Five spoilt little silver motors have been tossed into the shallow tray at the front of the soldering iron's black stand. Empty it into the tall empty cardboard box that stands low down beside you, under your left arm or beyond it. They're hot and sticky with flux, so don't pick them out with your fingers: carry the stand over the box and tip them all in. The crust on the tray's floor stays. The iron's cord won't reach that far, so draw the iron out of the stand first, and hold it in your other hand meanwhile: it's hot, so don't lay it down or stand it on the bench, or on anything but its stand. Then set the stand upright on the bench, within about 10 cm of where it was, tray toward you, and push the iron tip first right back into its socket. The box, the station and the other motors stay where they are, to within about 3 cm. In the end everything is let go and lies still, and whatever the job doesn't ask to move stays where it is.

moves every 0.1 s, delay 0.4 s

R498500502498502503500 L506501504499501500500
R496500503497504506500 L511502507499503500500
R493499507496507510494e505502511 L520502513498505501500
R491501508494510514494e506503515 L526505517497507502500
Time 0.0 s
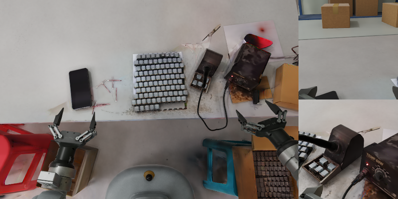C579 R579679280482557580597494525103e619633133 L444675277514524596599501485102e415653113

R490501509492510514491 L529502519498507501500e487516532
R490501509493510514494 L528504518497507501500e487514533
R490498511494510515493e504506517 L528504518497507501500
R490501509493510515495e507501518 L528503519497507501500
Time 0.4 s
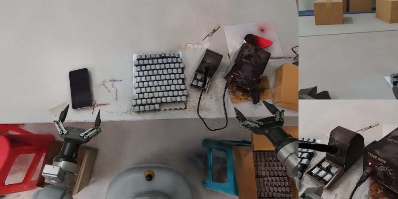C579 R577680281482560578598507517100e619635136 L450677281519527595598501480102e414656118

R492501509493509513493 L529505518497507501500
R490501509493509514495 L528504519497508501500
R490500510493510515493e503504517 L528505518497508502500e490508539
R490500510493511515495e510495518 L527504519497507502500e490507541
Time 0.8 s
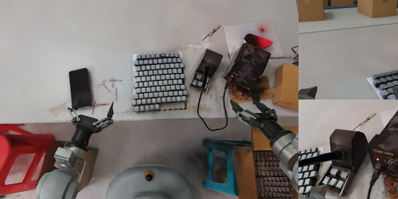C579 R573680284480565574596530500092e619640142 L461678288527531591596502471102e410663131

R493502509492510513492 L528506518497507502500
R491502509493510514494 L527505519497507501500
R491500510493510514493e507496516 L528506518496507501500
R490501509493510515495e511492517 L528505519497507501500e496501542
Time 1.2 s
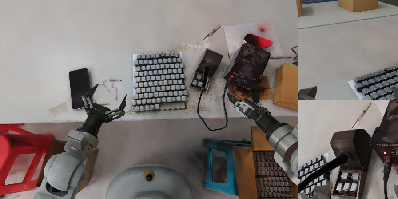C579 R569680287476568569586548482085e619643148 L473680295536535586592502461102e408667146

R493502509493510513493 L529505518497507501500e493498543
R491503508492510514495 L525507519497506503500
R490500509492510515493 L526506519497507502500
R491500510493510514495e492512512 L526506518497507501500
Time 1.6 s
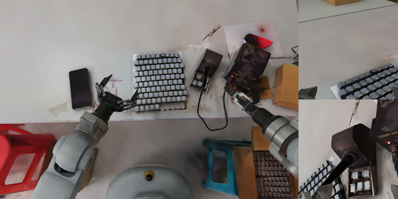C579 R565681291472570565570562464077e620644155 L484681302544539581587501451102e407670161

R494500507496506509500 L515505512497504501500e485486533
R494501506496505508495 L511505509498503502500e487487528
R494501506495507509495 L513504510499504502500
R494500506496507509500 L514503510498503501500
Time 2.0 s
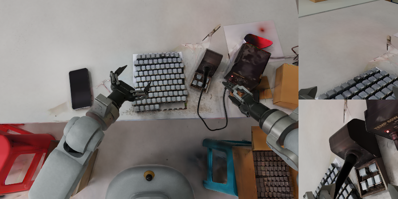C579 R561682294467572561550568447070e619646160 L495683309551543574582500443102e406668177

R496500503498504505500 L508503506
R496501504497504506500 L505502505500502501500
R494500505496505508500 L506503505e490488517
R495500505496506508500 L506502506499502501500e489486519
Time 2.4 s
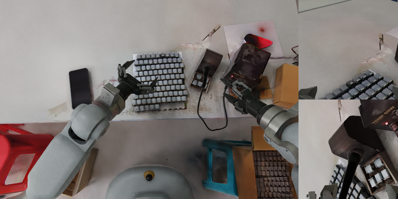C579 R559682296463571560536570438065e616650163 L501684313555546570579500439102e402664189

R496500504497504506500 L504502505
R495501504497504507492 L504502503
R495501505496506509492 L505502502499501500500e492489513
R494501506495507509494e482516506 L505502503e489485517
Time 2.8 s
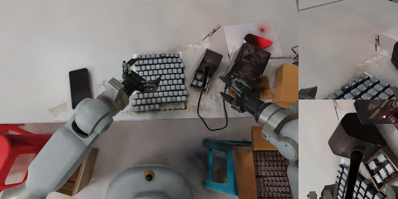C579 R557682297461571559525570433064e614653164 L504684315556547568578499437102e401661194

R496499505497505507500e482515505 L501501505500501501500
R498498504499502504500 L501502501
R501499502
hold
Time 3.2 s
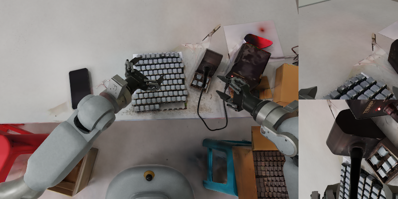C579 R555683298457570557513567427058e610656165 L507685316557548567577498436102e399658199

hold
hold
hold
R497503504
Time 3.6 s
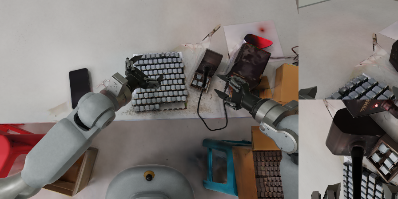C579 R554683299456569557508566426057e606659167 L507685317557548566576499435102e398656201

R494505508
R489511513
R487513516501501500500e486511513
R490510511e488509509
R491509508
R494509510
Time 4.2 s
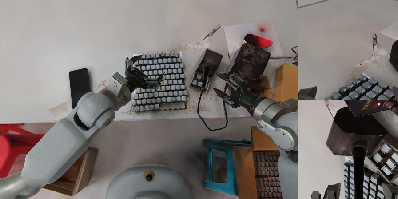C579 R553684302456569557507567426057e605660168 L507685317557548566576499435102e397656201

R492510508
R494508507
R496506505
R497505504500500499493
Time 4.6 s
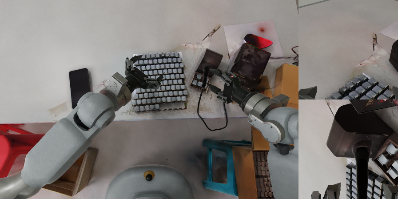C579 R549688306456568558506567426057e601663172 L507685317557548566576499435102e397656201

R496505504500500499493
R495505505500500500495
R496505505
R498504504
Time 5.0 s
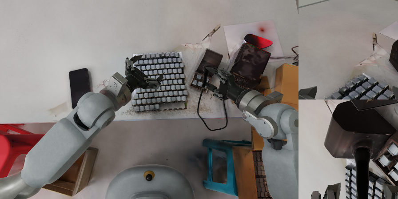C579 R547691309456569558507567426056e600664174 L507685317557548566576499435102e397656201

R498503502500499500460
R499501500500499500460
R499501500500500500460
R500500500500500500478
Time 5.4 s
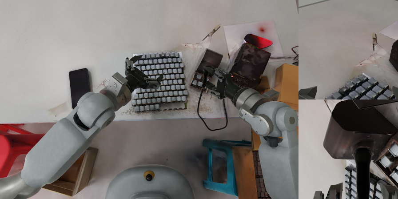C579 R546692311457569558507567426051e598665176 L507685317557548566576499435102e397656201

R500500500500500500482
R500500500500500500482
R500500500500500500482
hold
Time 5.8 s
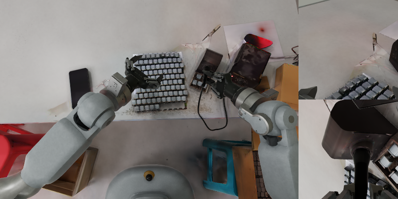C579 R546693311456569558507567426019e598665176 L507685317557548566576499435102e397656201

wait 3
R498496497
R497493494
R493486486 Le491489508
R491482481 Le488486510
R489477477 L498500502
R488475475 L501500500
R492483484
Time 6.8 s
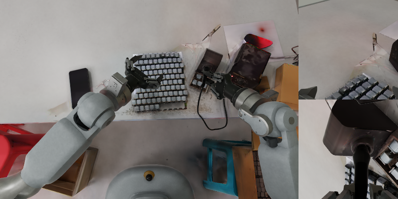C579 R545691309456569558507567426019e599665175 L507685316558548566576498435102e397656202

R492483484 Le487483511
R491480478 Le485480513
R492484484 L498500501
R504486487501500498490 L507502497
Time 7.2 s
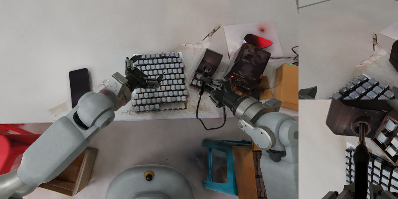C579 R541683301456569558507567426019e600664171 L507685317557548566576499435102e395653204

R515485484501500497490 L513503494498499501500
R524485485502500497490 L524504490497497502500e509495517
R531490490502500496490 L532504487497497501500e514495521
R536493492502501496490 L536503485498498502500
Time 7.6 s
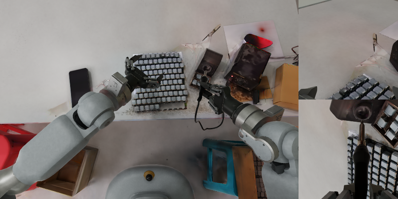C579 R538676295456569558507567426019e601663168 L507685317557548566576499435102e393649207

R536493493502501496490 L533505486497497503500
R535494492502500496490 L535504486497497502500e524500519
R535493493502500496490e502495485 L534507485497497502500e523496521
R536494493501501496490e500497486 L531507488497497503500
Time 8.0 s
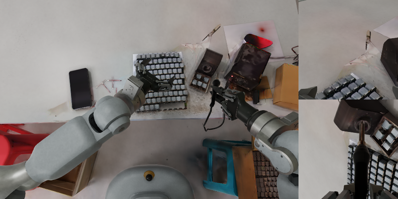C579 R548671290459569560510569428019e606659162 L517687314553552567579499438102e399651211

R536493493501501497490 L531507488497497503500
R535494493502501496490 L527507489497497502500
R533495494501501496490 L521510489497497502500e516490519
R522497495 L512510493498498503500e506483523
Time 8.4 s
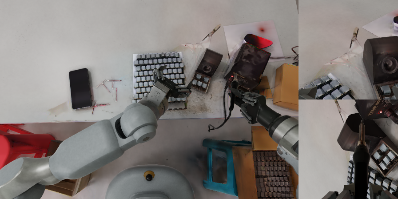C579 R562668288463569562514570430019e609656155 L531688309549556567581498442102e410654217

R519498496501501498490e497501495 L506505498500499503500
R517499496e495502494 L503505498
R515499496500501499490 L502506497499499502500e498483517
R513499497500501499490 L500506498e496478521
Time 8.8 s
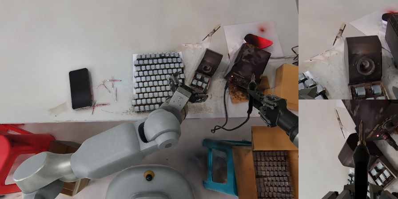C579 R574665286466569564517571432019e610654151 L543690305546559566583497445102e421655221

R510499498 L497504501
R509499498500500499490 L494507501499498502500
R506500498 L495507500499498502500e495480517
R504501498 L498506499e496476521
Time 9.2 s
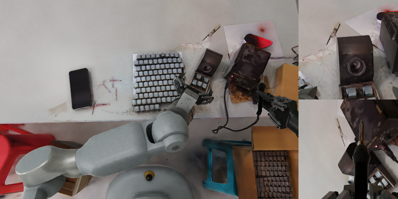C579 R580664285468569565518572433019e609654149 L547690304545560566584497445102e423652225

R502501499 L496505501500498503500
L495508500499498503500
L495507500e499486511
L492507502e496485511
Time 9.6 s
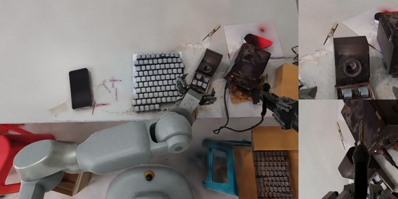C579 R582663284468569565518572433019e609653149 L549690303545560566584497446102e424648229

L489506504500498503500
L488507503499498502500
L490507502
L490507502
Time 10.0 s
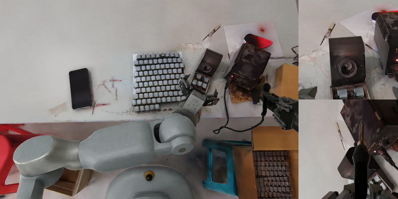C579 R583664284468569565518572433019e610653148 L551690302545560566584497446102e425645232

L493504502
L496503501
L498501501
hold
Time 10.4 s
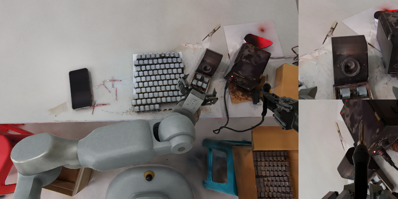C579 R583664284468569565518572433019e610653148 L550691303544561566584498446102e424643234

hold
hold
hold
hold
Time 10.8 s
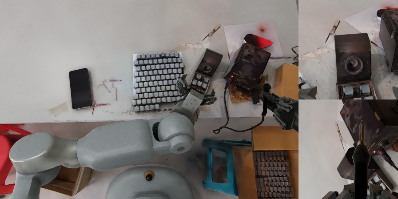C579 R583664284468569565518572433019e610653148 L549691303543561566585498447102e424642234

L503503504502499499500
L506505509505499498500
L512511513507498496500
L514515516508497495500e513507498
L515518518508498495494e516508497
L514518520509498496494
L512519521506497497495
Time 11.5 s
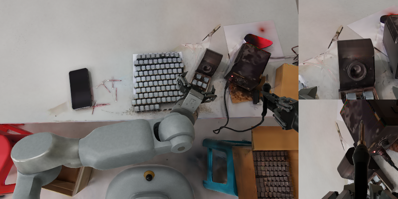C579 R583664284468569565518572433019e610653148 L550692307543556571586499449102e425643234

L513519520504498498500
L512515523
L511517523
L509513520
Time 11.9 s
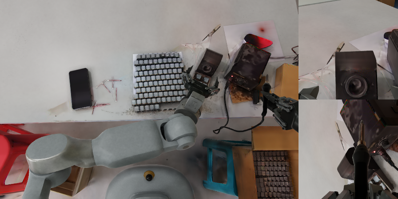C579 R583664284468569565518572433019e610653148 L556696315544544579588499452097e432646233

L506509518
L503505510500500500460
L501501503500500500460
L502499500500500500460
